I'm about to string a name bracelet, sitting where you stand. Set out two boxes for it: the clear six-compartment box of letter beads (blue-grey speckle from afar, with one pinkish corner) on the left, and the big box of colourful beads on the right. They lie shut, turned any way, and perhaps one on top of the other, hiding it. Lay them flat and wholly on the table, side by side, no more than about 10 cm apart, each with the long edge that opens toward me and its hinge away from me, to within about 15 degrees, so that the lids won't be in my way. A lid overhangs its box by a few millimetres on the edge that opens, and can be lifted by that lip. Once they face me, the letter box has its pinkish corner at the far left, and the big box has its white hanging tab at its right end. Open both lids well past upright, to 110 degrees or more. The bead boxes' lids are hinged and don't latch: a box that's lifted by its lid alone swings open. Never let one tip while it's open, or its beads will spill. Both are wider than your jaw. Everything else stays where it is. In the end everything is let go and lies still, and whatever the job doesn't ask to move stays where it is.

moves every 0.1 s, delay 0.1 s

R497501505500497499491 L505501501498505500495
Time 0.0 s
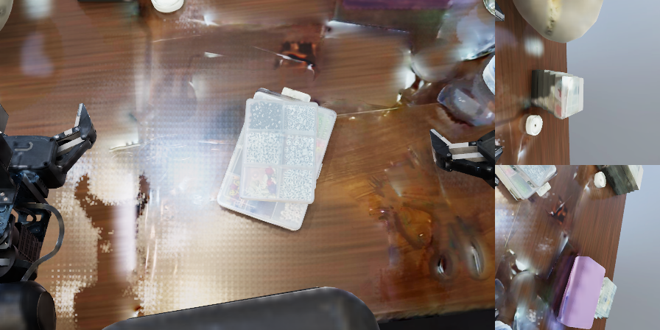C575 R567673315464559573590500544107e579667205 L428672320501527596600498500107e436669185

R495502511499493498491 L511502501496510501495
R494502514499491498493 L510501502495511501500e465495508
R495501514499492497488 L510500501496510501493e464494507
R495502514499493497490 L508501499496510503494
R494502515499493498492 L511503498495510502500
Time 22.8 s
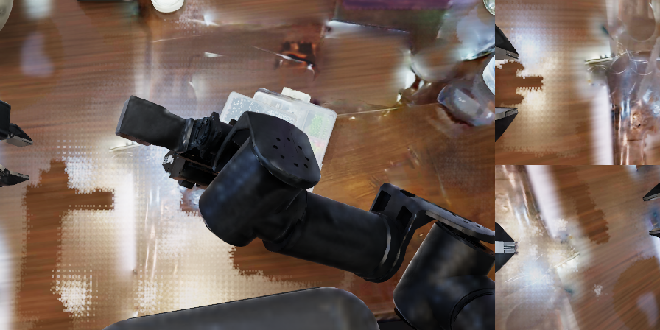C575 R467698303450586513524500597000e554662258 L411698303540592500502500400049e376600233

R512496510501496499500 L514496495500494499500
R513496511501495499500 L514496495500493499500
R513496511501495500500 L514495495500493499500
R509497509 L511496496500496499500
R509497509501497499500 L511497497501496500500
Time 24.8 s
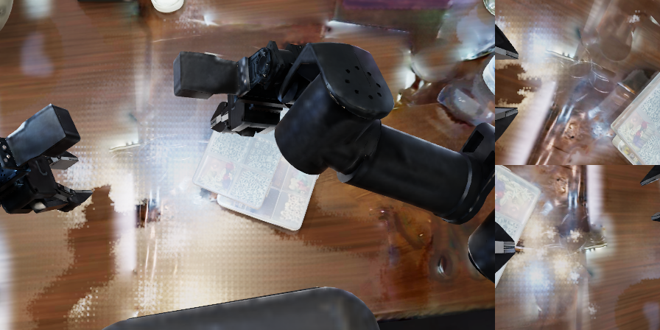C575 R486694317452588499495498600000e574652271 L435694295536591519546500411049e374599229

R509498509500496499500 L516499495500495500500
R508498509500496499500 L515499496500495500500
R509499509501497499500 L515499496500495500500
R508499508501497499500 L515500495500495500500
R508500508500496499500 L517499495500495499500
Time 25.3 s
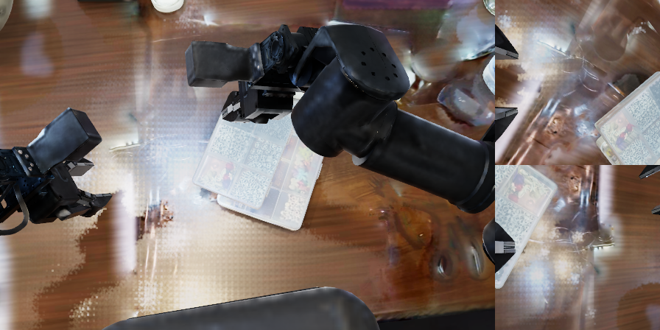C575 R490693321453588496488498599000e577649273 L442693293533591523556501417049e375600231

R508499508500496499500 L516500495499495499500
R509499509500497499500 L516500496499495500500
R509499508500496500500 L516500496500495500500
R508500508500496499500 L517500496500495500500e504508507
R508500509501497499500 L517500495500495500500
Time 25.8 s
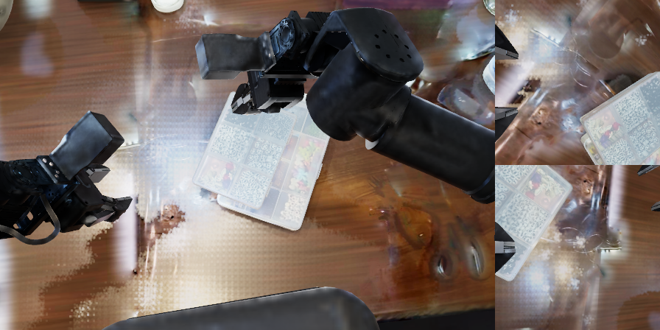C575 R494693323455589492480499598000e579647274 L449693291531591526565500424049e377601235

R507499508501497499500 L518500495500495499500
R508500507500497499500 L517501496500495499500
R508500508500496499500 L517501496500495499500
R508500508500496499500 L517500496499495499500
R506499506 L513500497
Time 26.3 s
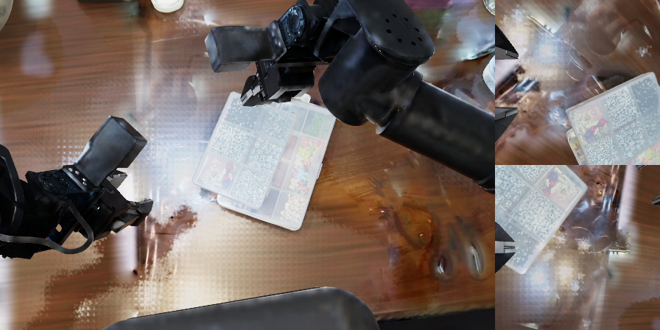C575 R497693327456589490474498596000e581644276 L456693289528591530573500431049e379604239

R505499505500498500500 L512500498500497500500
R505500505500497500500 L514501498500495500500
R507501507501497499500 L517502496500495499500
R507501507501496499500 L517501496500495499500
R507500506500496499500 L517501495500495499500
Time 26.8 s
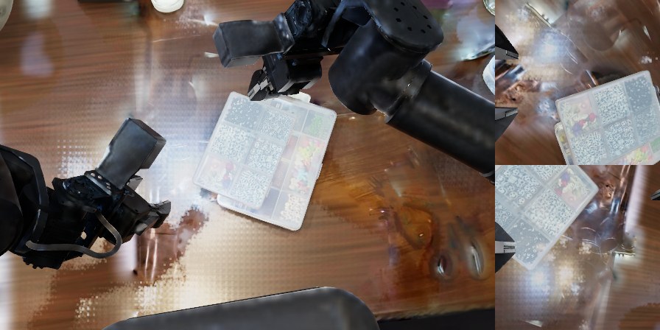C575 R500694329458590488468498595000e582643276 L462694289525591532578500438049e382607243

R507500507500497499500 L518501496500495499500
R505500506 L514501496499497500500
R505501505500497500500 L514501497499497500500
R505501505500496500500 L515501499500495499500e507512506
R507501506500497499500 L516502497500495499500e508514506
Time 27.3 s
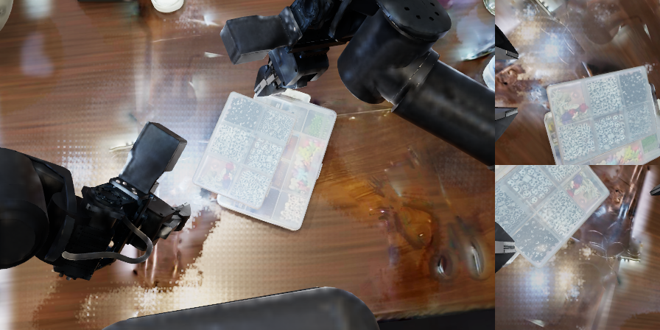C575 R502694331459590485462498593000e583641278 L469694288522591534583501445049e385610247

R506500505500497499500 L517503496499495499500
R505500506500497499500 L517502496499495499500
R505501506500497499500 L515502498500495500500
R505500505500497499500 L514502498500496500500
R502499503 L510501497
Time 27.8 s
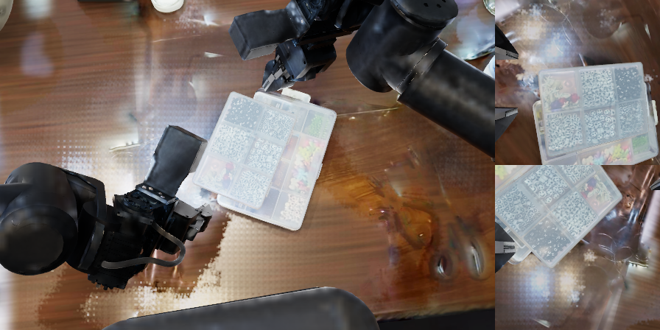C575 R505695333462591483457499590000e583640279 L476695287519591536588500453049e389615250

R501500503500498500500 L508501498500498499500
R502500502 L509500499500497500500
R502500502500498500500 L511501498499497500500
R502500503 L511501499500497499500
R502500503500498500500 L509501499
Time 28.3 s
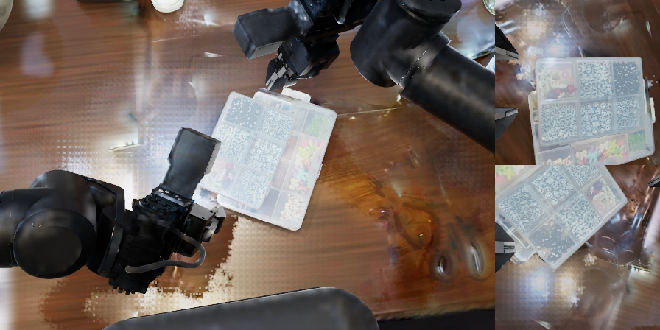C575 R506695334462591481454499589000e582639279 L480696286517591537591500458049e392618253

R502500502 L508501498500498500500
R501500503500499500500 L507500499
R501500502500499500500 L507501499499498499500
R501499502501498500500 L506500500
L506500499500498500500
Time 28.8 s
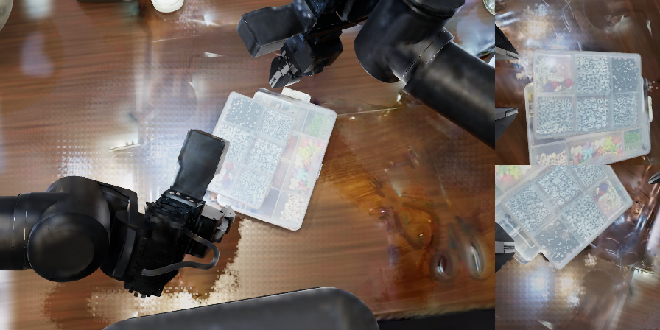C575 R507696335463591481452499588000e582639280 L483696286516591538592500461049e394620254

R502500502 L507500499
R503500503500499499500 L507501498500498500500
R503500503 L506501500
R501500503500499500500 L507501499499498499500
R500500502500498500500 L507500500
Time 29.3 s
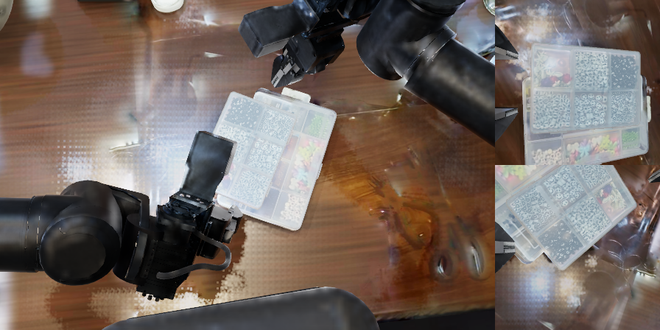C575 R509696336464591480450499587000e582638280 L485696286514591538593500464049e396622256

R500500501 L506501499500498500500
R499499502 L505501499
L504501499
L502500500
R498499500
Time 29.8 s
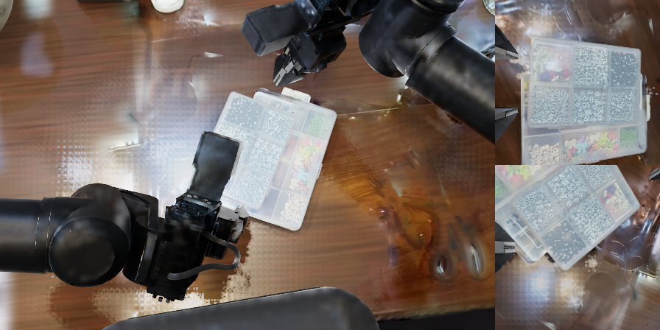C575 R509696336465591480449499586000e582638280 L487696285514591538594500466049e398623256

R498499500
hold
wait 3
R500501498 L500501501
R499502497 L499502501
R499503496 L499503501
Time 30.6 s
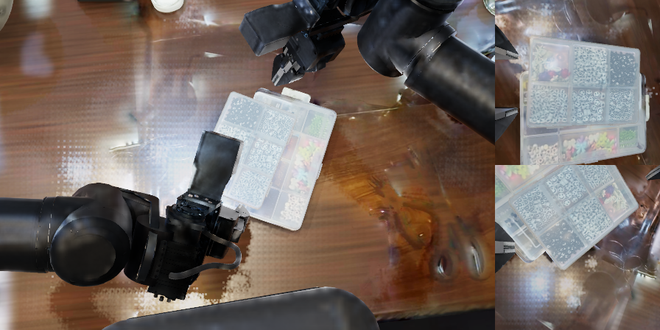C575 R509696336464591480449499586000e582638281 L487696286514591539594500466049e398623257

R499504496 L499503500500501500500
R500504496 L498504500
R500504496 L498504500499502500500
R500504496 L497504501
R500504497 L496503501
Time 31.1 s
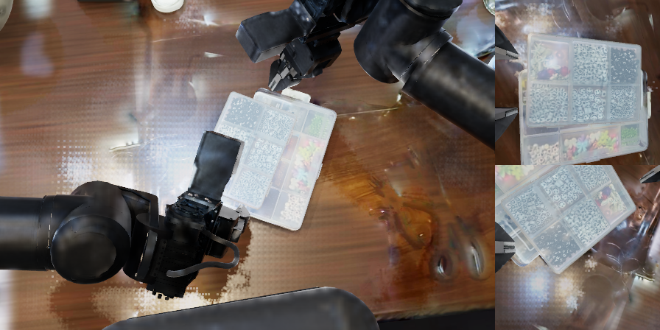C575 R507697334464591479449499586000e582639280 L487698286515591538593499465049e398623256

R501504497 L497504501
R501505497 L497504501500501500500
R500505497 L497504500
R501504497 L497504500
R501505498 L498504500
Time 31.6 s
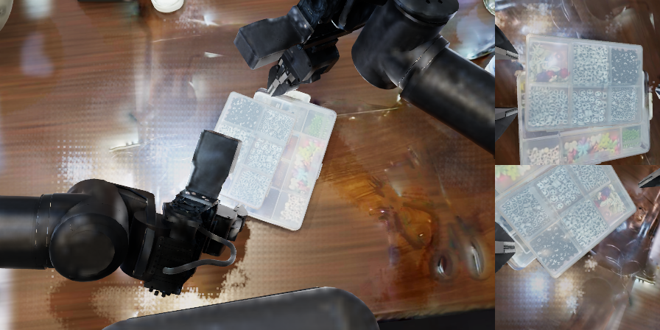C575 R507699333464591479449499586000e582639279 L487699287516591538593499464049e398623256

R501506499 L498504499
R502507500 L499505499
R501506500 L499504499
R500506500 L499504499
R500506499 L500504499
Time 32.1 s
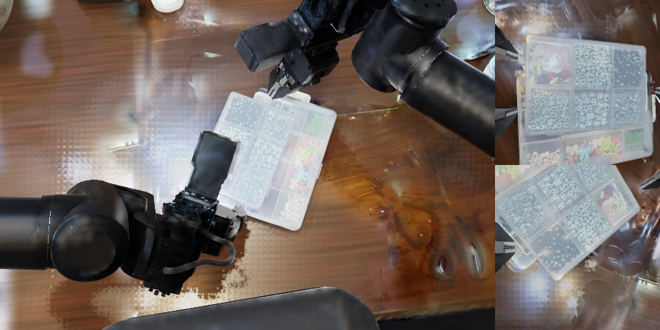C575 R507701332464591480449499586000e582640279 L486700287515591538593499464049e398624256

R501506499 L500505499
R501506500 L500504499
R500506500 L500504499
R500506499 L500504499
R500506499 L500504499
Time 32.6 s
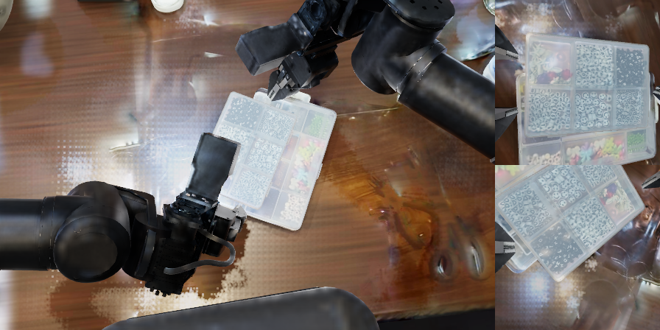C575 R507703332464591480449499586000e581641279 L486702287515591538593499464049e398625256

R500506500 L500504499
R500506500 L500504500
R500506499 L500504499
R500507499 L500504499
R500506499 L500504499
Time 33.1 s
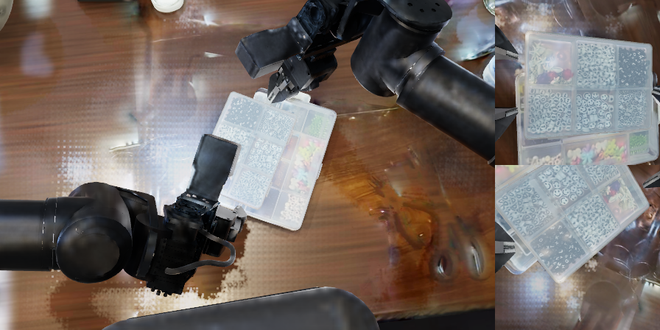C575 R507705332464591480449499586000e581641278 L486704287515591538593499464049e398625256

R500506499 L499504499
R500506500 L500504499
R500507500 L500504499
R500500500 L500500500
R500500500 L500500500
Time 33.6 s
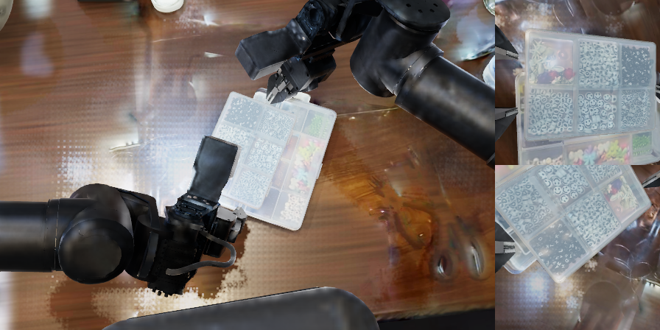C575 R507706333464591479449499586000e580641278 L486705287515591538593499464049e399626256

hold
hold
hold
R500499498 L501501504
R500498496 L502502508500501501500
R501498496 L502501507
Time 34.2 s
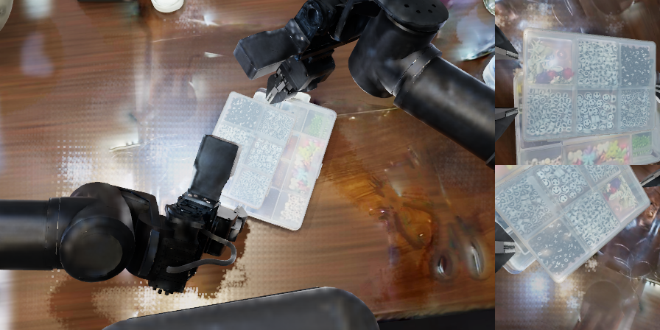C575 R506706332464591480449499586000e580641278 L486705287515591537593499464049e399626256

R502500495 L503498507
R500501494 L503498506
R499501493 L503497508
R497502491 L503496509
R496502490 L503495511
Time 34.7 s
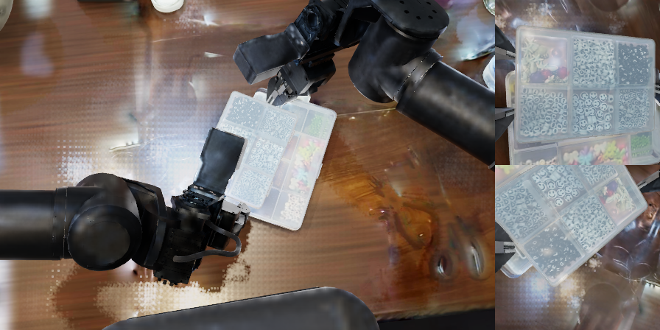C575 R507705331465592481450499587000e582642278 L487706289515592536593500463049e401625258

R495502489 L503494513
R494502487 L504493514
R493502487498498501500 L503493514503500499500
R492499487497498501500 L503489513504499499500
R492495487497497502500 L503485513504499498500
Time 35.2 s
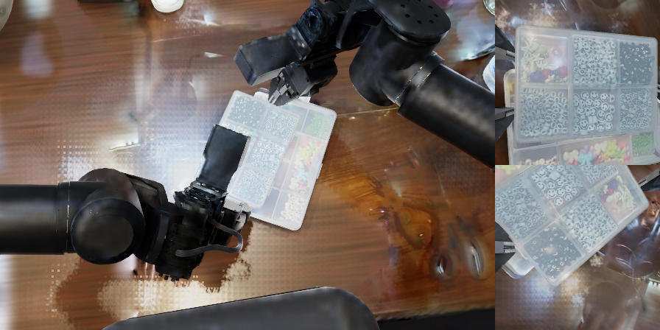C575 R507705331465592483452498587000e583642277 L488706289514593534592500462049e402625259

R492492487497497502500 L503482513503499498500
R492490488498497502500 L502482514503499498500
R491493488498497502500 L502486514504499499500
R491496488497497502500 L502489514504498499500
R491499488497497502500 L502491514504498499500
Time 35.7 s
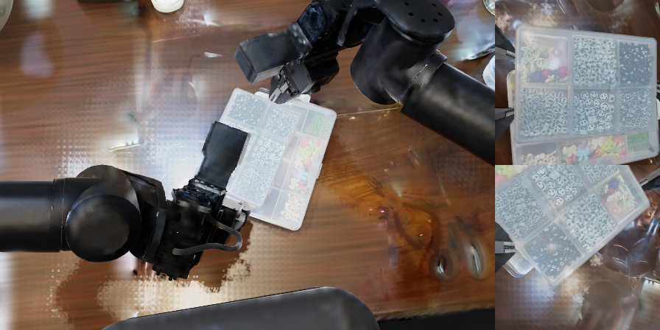C575 R508702331465592483452498588000e584641277 L488703289515593534592500461049e401623259

R491499488497497502500 L503491514504498498500
R491500488497497502500 L503491514504499498500
R491500488497497502500 L502491514504499498500
R491500488497497501500 L502491514504498499500
R491500488497497502500 L502492514504498499500
R491500487497497502500 L502492513504499499500
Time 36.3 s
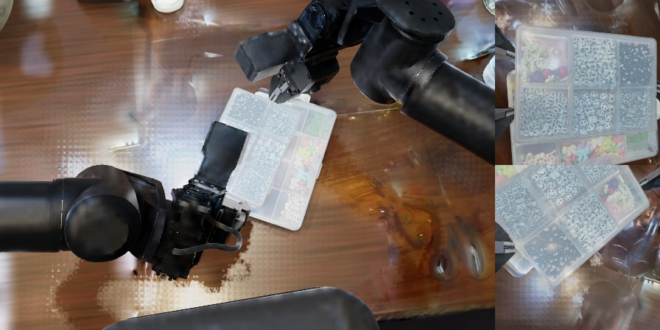C575 R508702331465592483452498588000e584641277 L488702289515593534592500461049e401623259

R491500487497497502500 L502492513504499498500
R491500487497497502500 L502492513504499498500
R491500487497497502500 L502492513504498499500
R491501487497497502500 L503492513503498499500
R491501487497497501500 L503493513503498499500
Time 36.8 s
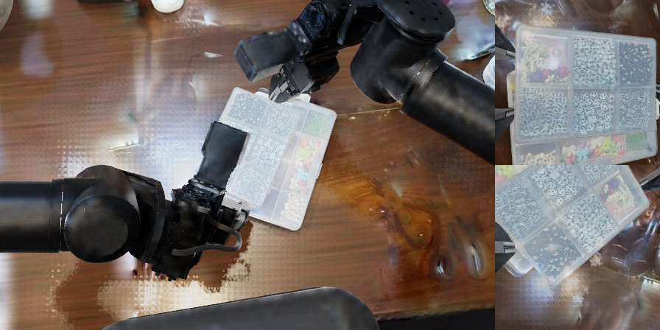C575 R508702331465592483452498588000e584641277 L488702289515593534592500461049e401623259

R492501487497497501500 L503493513504499498500
R491501487497497502500 L502492513504499498500
R491500487497496502500 L502492513504499499500
R491500487497496502500 L502493513503498499500
R491500487497497502500 L502493513503498499500
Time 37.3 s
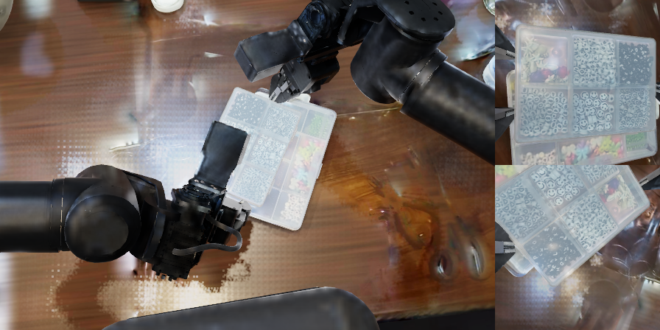C575 R508702331465592483452498588000e584641277 L488702289515593534592500461049e401623259

R491501487497497502500 L502492513504499499500
R491501487497497502500 L502492513504499499500
R489500486497499502500 L496492514504501499500
R486500485497500502500 L490492514504504499500
R486500485498499502500 L492492513504503499500
R485500484498499502500 L492493513504503499500
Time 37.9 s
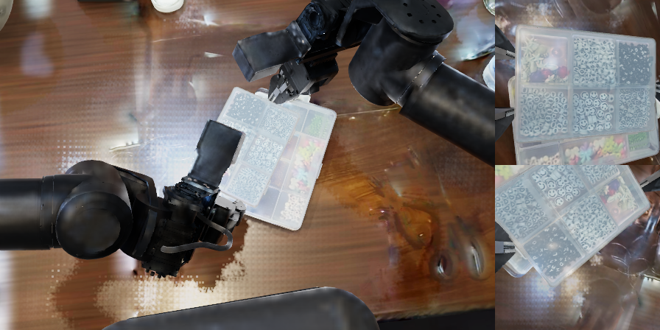C575 R507702331465592484454498589000e584642277 L486702289516593534591499458049e399621258

R484501483497500502500 L489493513503505499500
R482500483497500502500 L486493513503506499500
R481499484498500502500 L486493514504505499500
R482499485498499503500 L491493512503503499500
R483500484498499503500 L492493511503503499500
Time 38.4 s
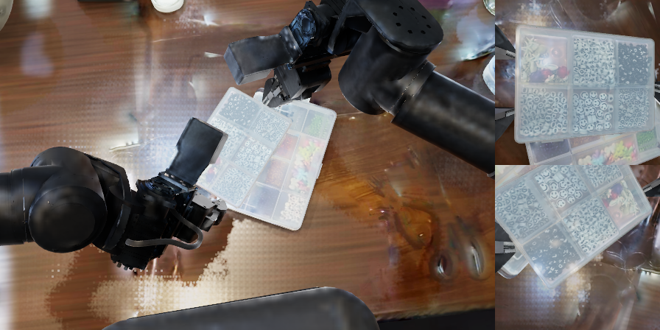C575 R505702329465592486459498591000e583643276 L479702290520593532586499449049e394617255

R482499483498500502500 L490493512504505499500
R480498482498500502500 L487493512503506499500
R480499482498500503500 L487493512503506499500
R483499484498498503500 L493493511503503499500
R482499484497498503500 L494493510503503499500
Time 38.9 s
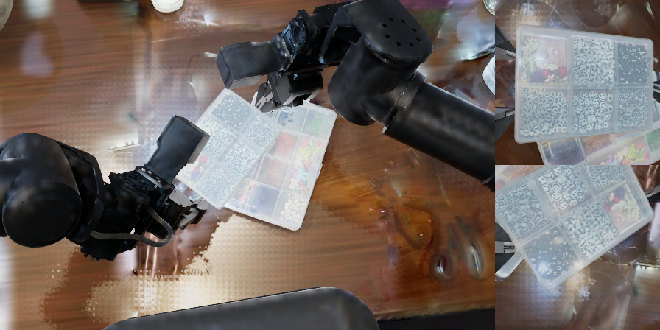C575 R502702327464592488465498593000e582644275 L473702291524592530580499440049e390614253

R481498483497500502500 L491493512503506499500
R479498482498501503500 L488494511503507499500
R478498482499500503500 L489494511503506499500e492497491
R482498484498498503500 L495493509502503499500e495500494
R482497485498499503500 L496493510502503498500
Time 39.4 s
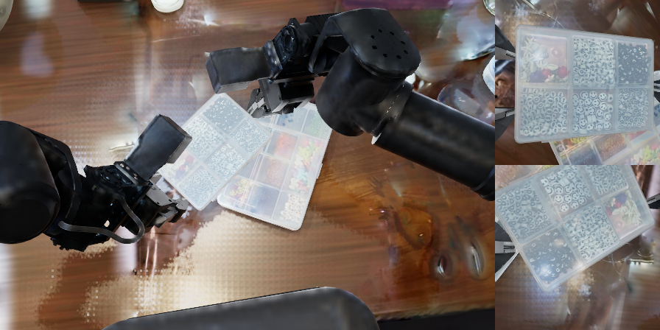C575 R499702325463592490470498595000e580646274 L466702292526593527573500432049e387611249

R481498483498500502500 L493493511503506498500
R478497482498500503500 L490493511503507498500
R478498482498500503500 L491493509502507498500
R482498484498499503500 L497493508502504498500
R481497484498499503500 L497493508502504499500
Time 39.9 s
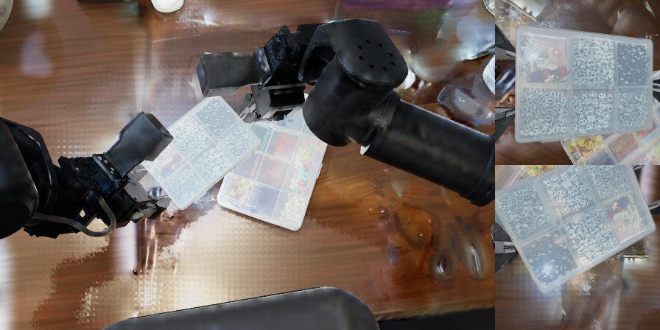C575 R496702323462592492476498597000e578648274 L460702293529592524566499425049e384609246

R480497483498500502500 L494494509502506498500
R477496483499500503500 L491494509502507498500
R477496482499500503500 L491494508502507498500
R478497481498500503500 L493493508502508498500
R477497482498500503500 L493494508502508498500
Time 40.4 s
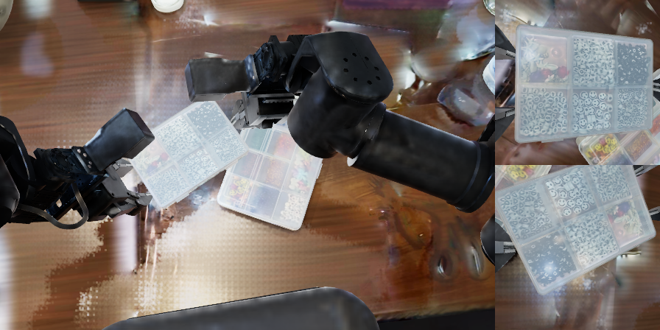C575 R492702320462592495482498598000e575649273 L453702295532592521557499418049e382607243

R477497483499500502500 L494494508502508498500
R478496483499500502500 L495494507502507498500
R478496483499500503500 L495494507502507498500
R477496483499501503500 L495494508502508497500
R477496483499501503500 L495494507502509497500
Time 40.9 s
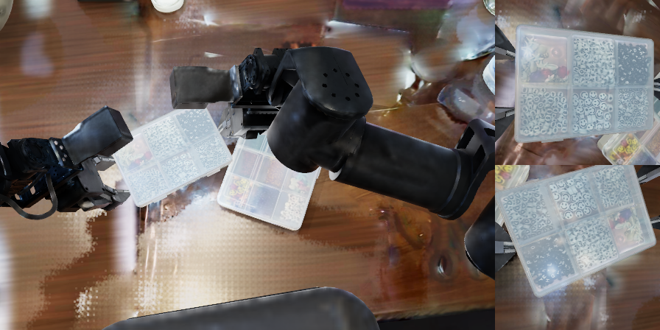C575 R487702317462592497489498599000e571651272 L446702297534593517546500411049e380604240

R478495483499500503500 L496494506501508497500
R478496483499500503500 L497495506501508497500
R477496484499501503500 L497495506502509498500
R476495483498501503500 L496495505501509498500
R477494484499500503500 L498495505501508497500e498503495
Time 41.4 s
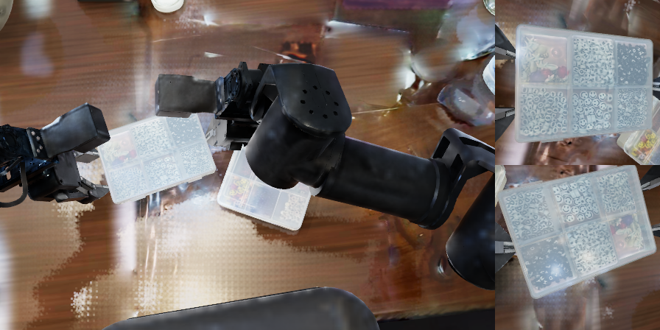C575 R482703314461592500497499600000e566654271 L439702299536593512533500406049e378603238

R477494485500500502500 L498495505501508497500e498504495
R477495484499501502500 L499495504501509497500
R476494484499501503500 L498495505501510497500
R478495485499500503500 L500496504501508497500
R477495485500500503500 L500496503501508497500
